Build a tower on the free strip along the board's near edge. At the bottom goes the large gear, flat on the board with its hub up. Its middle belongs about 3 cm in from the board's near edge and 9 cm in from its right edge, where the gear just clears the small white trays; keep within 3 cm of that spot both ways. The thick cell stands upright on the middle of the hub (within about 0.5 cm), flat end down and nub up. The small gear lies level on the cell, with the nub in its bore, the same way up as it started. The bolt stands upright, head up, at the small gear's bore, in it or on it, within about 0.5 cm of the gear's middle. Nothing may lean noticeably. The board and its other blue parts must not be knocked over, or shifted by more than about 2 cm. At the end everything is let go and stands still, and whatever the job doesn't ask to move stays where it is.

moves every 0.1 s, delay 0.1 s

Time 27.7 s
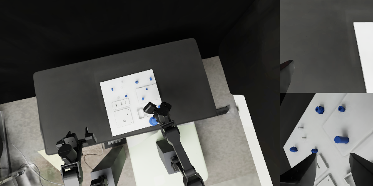C582 R514763276463571560575561474033 L417736235485565574597497523086

R480509546505482480500
R479513545505481480500
R480518543504481480500
R481522540503482481500
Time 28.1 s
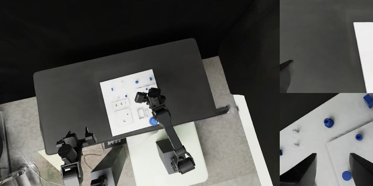C582 R505768294468577555592539500033 L417736235485565574597497523086

R482525536503482483500
R484527532503483484500
R486527528502484485500
R487527524502485486500
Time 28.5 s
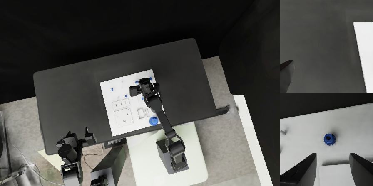C582 R499779307472582551595517524033 L417736235485565574597497523086

R489525520502487488500
R491523516501489490500
R493519512501491492500
R495514508501493495500
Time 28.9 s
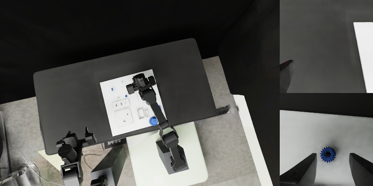C582 R495789314476584548592504540033 L417736235485565574597497523086

R497508505500496497500
R499503502
hold
hold
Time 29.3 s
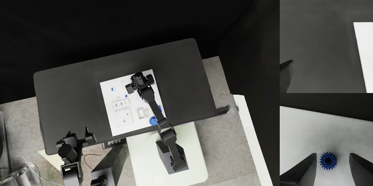C582 R494791315476585547590501544033 L417736235485565574597497523086

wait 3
R498505499
R498509499
R499509499
R498508498
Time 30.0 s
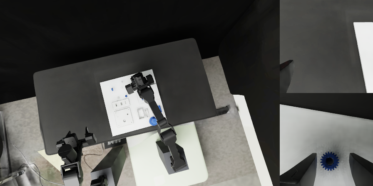C582 R494793314476585547590501544033 L417736235485565574597497523086

R499508499
R499507499
R500506500
R500506500
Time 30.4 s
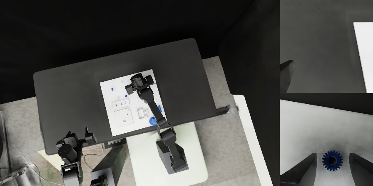C582 R493796314476585547590501544033 L417736235485565574597497523086

R500505499
R500504499
R500504500
R501502500500499500495
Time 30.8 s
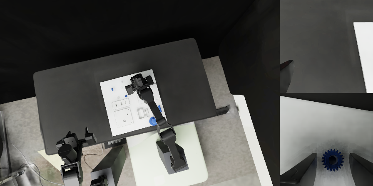C582 R493797314476585547590501544033 L417736235485565574597497523086

R500501499500499500495
R500500499500499500495
R500500500500500500495
R500501500500500500495
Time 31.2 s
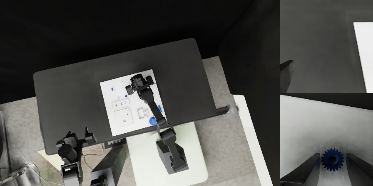C582 R493798314476585547590501544024 L417736235485565574597497523086

R500500500500500500495
R500500500500500500495
R500500500500500500495
R500500500500500500495
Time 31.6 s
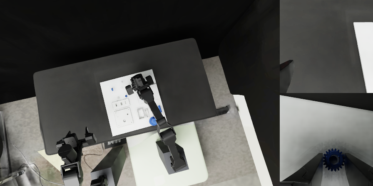C582 R493798314476585547590501544020 L417736235485565574597497523086

R500500500500500500508
hold
R500496499
R500491499
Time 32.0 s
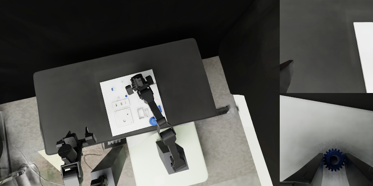C582 R493798314476585547590501544020 L417736235485565574597497523086

R500488500
R501487501
R500493500
R500497500
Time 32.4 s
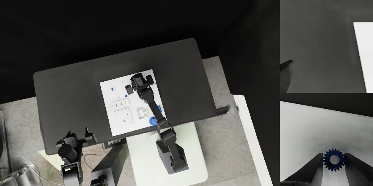C582 R493793314476585547590501544020 L417736235485565574597497523086

hold
hold
R501498498
R502493493
R505487485
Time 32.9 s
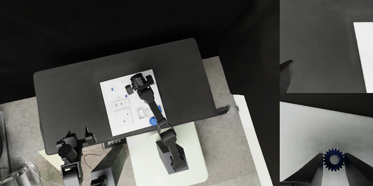C582 R494793313476585547590501544020 L417736235485565574597497523086

R508479478
R510475471500499500500
R512473464
R516474458
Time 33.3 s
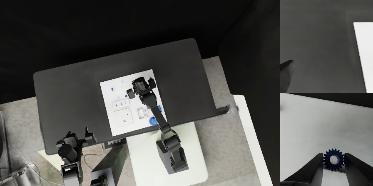C582 R498782302475585547589501545020 L417736235485565574597497523086

R519475452499499499500
R521478447
R523483444
R524489443500499500500
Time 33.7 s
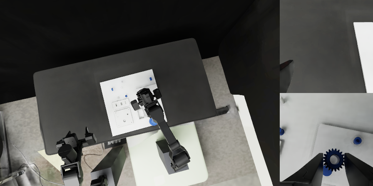C582 R505772282475585546589501546020 L417736235485565574597497523086

R525495444
R524500446500498500500
R523505449
R520509454
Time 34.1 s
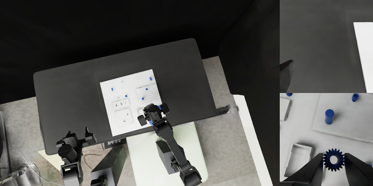C582 R515771260474585546588501547020 L417736235485565574597497523086

R517510461
R515510468
R511509477
R506506487
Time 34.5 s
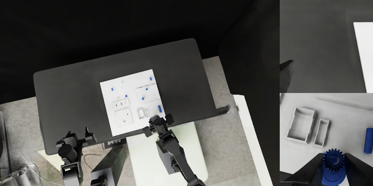C582 R521774247474585546588501548020 L417736235485565574597497523086

R503503495
hold
hold
hold
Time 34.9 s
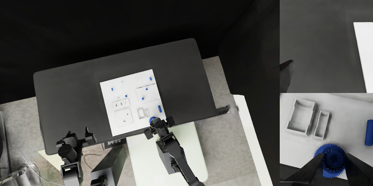C582 R522775246474585546588501548020 L417736235485565574597497523086

hold
R500502500
R500504500
R501504500
R501504500
R500504501
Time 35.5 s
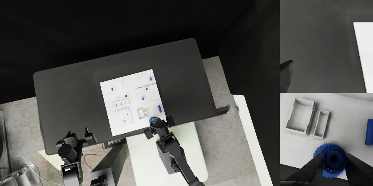C582 R522776246474585546588501548020 L417736235485565574597497523086

R500504501
R500504500
R500504500
R500504500
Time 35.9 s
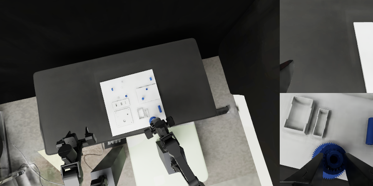C582 R522778246474585546588501548020 L417736235485565574597497523086

R501502500
hold
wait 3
R499501500500499500514
R500501500500499500511
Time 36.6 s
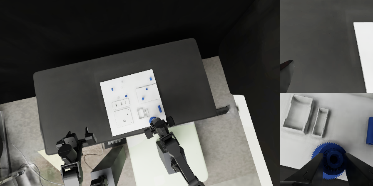C582 R522778246474585546588501548026 L417736235485565574597497523086

hold
hold
hold
hold
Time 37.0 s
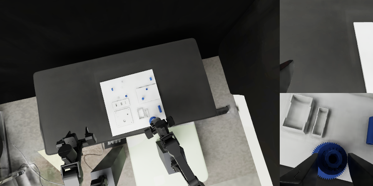C582 R522778246474585546588501548029 L417736235485565574597497523086

hold
R499495500
R500491500
R500490500
R500490500
R500490500
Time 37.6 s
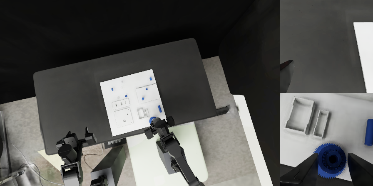C582 R522775246474585546588501548029 L417736235485565574597497523086

R500489501
R500494501
hold
hold
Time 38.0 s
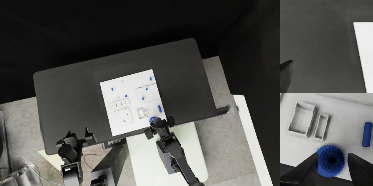C582 R522772246473585546588501548029 L417736235485565574597497523086

hold
R499501504
R495500517502501501500
R489500534504502502500
R485501549506504503500
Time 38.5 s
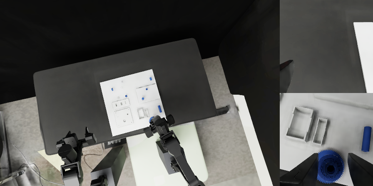C582 R520773253473583548588501547029 L417736235485565574597497523086

R483505560507504504500
R484511568508504504500
R486516570509504504500
R488520568509504504500
